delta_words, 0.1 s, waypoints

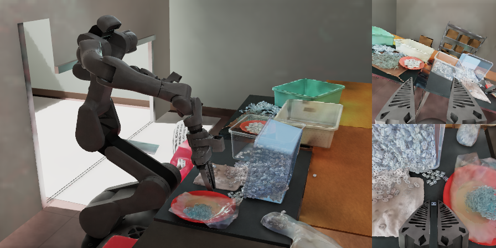R 101 802 1472, 26 96 -10, -36 0 -93, 21. L 65 648 2080, 87 35 -35, -23 -33 -91, 119. Camera 827, 0 34 94, 100 0 0

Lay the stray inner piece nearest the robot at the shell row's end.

R right 1 down 7 tipaway 0 close 1
